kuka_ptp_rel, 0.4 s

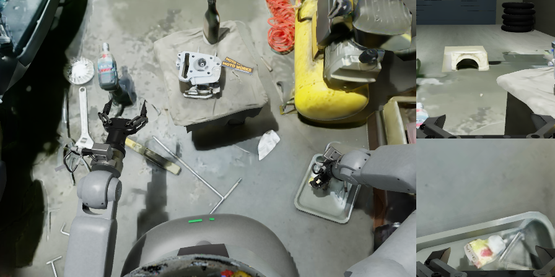R joints 29 37 -131 86 78 -10 0, 349 -430 91, 16 4 -99, 73 -67 9, 97. L joints 75 -75 -30 -115 -14 25 1, 541 207 388, 95 -15 -28, -15 -99 2, 97. Camera 122 -8 1252, 31 -2 -95, -5 -100 0

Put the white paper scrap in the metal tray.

R: PTP_REL {A1 0.22, A2 8.89, A3 1.02, A4 2.31, A5 -6.63, A6 -8.94, A7 -0.24}
